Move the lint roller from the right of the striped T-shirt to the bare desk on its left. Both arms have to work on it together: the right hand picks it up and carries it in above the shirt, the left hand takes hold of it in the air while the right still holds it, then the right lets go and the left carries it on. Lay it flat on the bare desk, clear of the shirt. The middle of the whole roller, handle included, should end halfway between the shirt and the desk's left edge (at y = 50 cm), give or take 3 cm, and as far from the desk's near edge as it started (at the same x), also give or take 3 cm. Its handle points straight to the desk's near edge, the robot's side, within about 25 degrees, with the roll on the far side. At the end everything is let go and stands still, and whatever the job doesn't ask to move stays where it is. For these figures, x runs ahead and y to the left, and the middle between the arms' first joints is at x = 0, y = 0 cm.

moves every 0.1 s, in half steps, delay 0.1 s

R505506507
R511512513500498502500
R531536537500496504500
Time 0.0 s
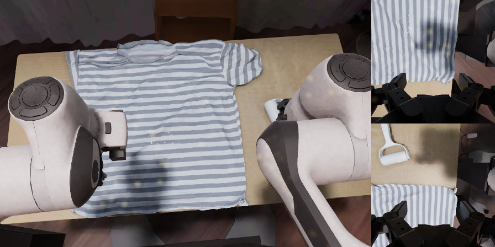C571 R558677299500600499509499400085e570590183 L453675290500600500509500400085e467590172

R551556559500492504500
R576584586497488506500
R593604603495486506500
R604616616495484506500
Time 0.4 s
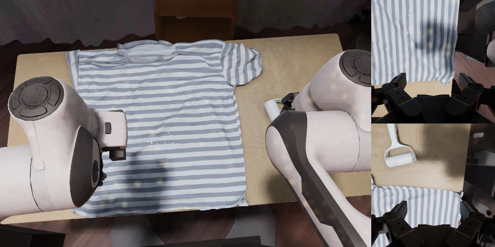C571 R563683307497600501513501401085e571587192 L453675290500600500509500400085e467590172

R607620625493484505500
R606622629493484505500
R604622632493484507500
R600622634495484510500
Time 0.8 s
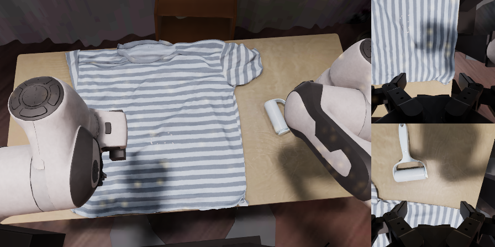C571 R579699322493600500520501402085e571583216 L453675290500600500509500400085e467590172

R598622634495484510500
R589612623495486508500
R580602612495486506500
R558578586498490504500
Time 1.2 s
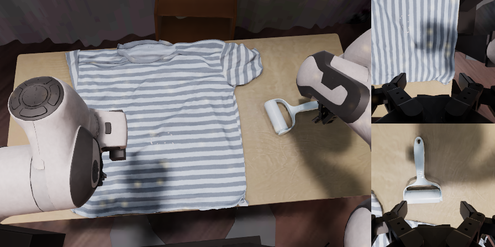C571 R592714338489599497527500404085e571587243 L453675290500600500509500400085e467590172

R540556564500492504500
R520532540500496504500
R508514525
R501506514
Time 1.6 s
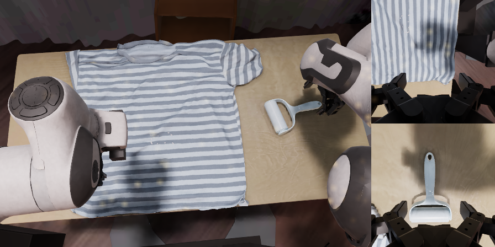C571 R599723346489599495530499405085e572593257 L453675290500600500509500400085e467590172

R497502508
R497504506
R498504502
R498506500
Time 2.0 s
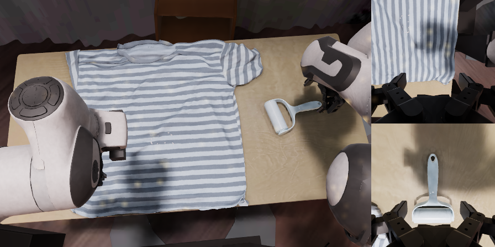C571 R599722348488599496531500405085e572593258 L453675290500600500509500400085e467590172

R498504500
hold
hold
hold
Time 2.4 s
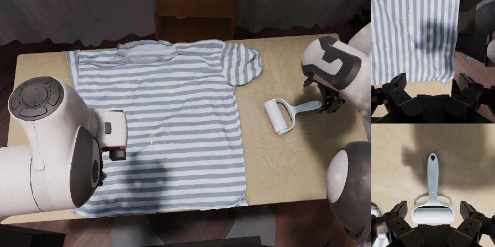C571 R599723348487599495531500405085e572594259 L453675290500600500509500400085e467590172

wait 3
R506506501500500502500
R510514503499500506500
R523536508497498514500
R535556513492498519500
R544576518490498523500
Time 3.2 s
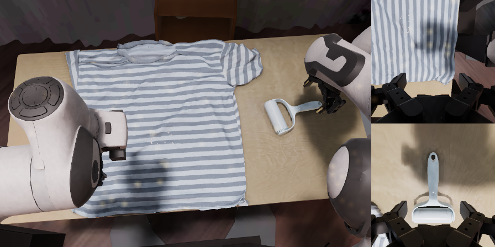C571 R600725348482598495531501405085e574596261 L453675290500600500509500400085e467590172

R550588523490498525500
R542590524492498521500
R532588523495498516500
R516574520497498510500
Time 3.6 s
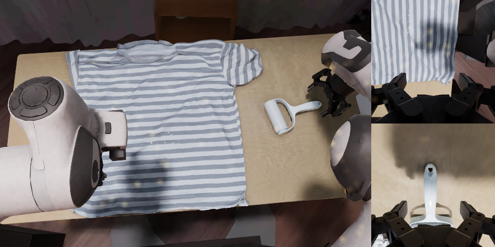C571 R606736349470595490531500405085e579604271 L453675290500600500509500400085e467590172

R504558516
R499538514500498502460
R499522510500500498460
R501510508500500498460
